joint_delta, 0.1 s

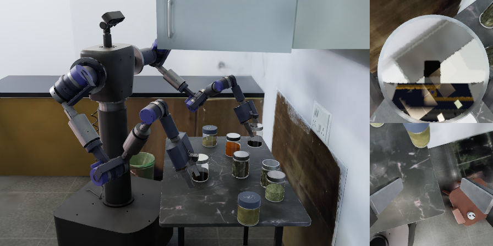R joints 130 -70 -65 -99 10 120 -14, 585 -476 183, 42 4 -91, 9 -100 0, 90. L joints 35 83 -55 -73 -20 89 -30, 706 193 145, 49 -14 -86, -28 -96 0, 82. Camera 989 -1673 873, -33 88 -34, 94 35 0

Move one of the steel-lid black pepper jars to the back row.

R500500500500500500500499 L528491494526512457506496
